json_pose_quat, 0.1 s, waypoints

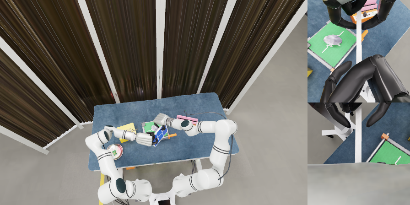R 371 -36 245, -40 14 -90, 69 70 -20, 8, tips -15 100 102, -34 109 130, -30 86 77, -42 85 60, -61 80 54. L 316 18 245, 32 -55 -78, -69 -69 20, 28, tips 10 93 112, 33 118 141, 31 83 84, 45 84 68, 61 80 58. Camera -95 34 1296, 55 -3 -83, -10 -99 -3
{"right": {"position": [0.371, -0.036, 0.245], "rotation": [0.218, -0.389, -0.895, 0.017], "gripper": 0.008, "thumb": [-0.015, 0.100, 0.102], "index": [-0.034, 0.109, 0.130], "middle": [-0.030, 0.086, 0.077], "ring": [-0.042, 0.085, 0.060], "little": [-0.061, 0.080, 0.054]}, "left": {"position": [0.316, 0.018, 0.245], "rotation": [0.212, 0.883, -0.330, 0.259], "gripper": 0.028, "thumb": [0.010, 0.093, 0.112], "index": [0.033, 0.118, 0.141], "middle": [0.031, 0.083, 0.084], "ring": [0.045, 0.084, 0.068], "little": [0.061, 0.080, 0.058]}}

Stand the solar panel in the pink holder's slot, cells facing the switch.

{"right": {"rotation": [0.214, -0.390, -0.895, 0.019], "gripper": 0.000}, "left": {"position": [0.301, 0.043, 0.280], "rotation": [0.211, 0.882, -0.330, 0.262], "gripper": 0.034, "index": [0.033, 0.117, 0.141], "little": [0.061, 0.081, 0.057]}}
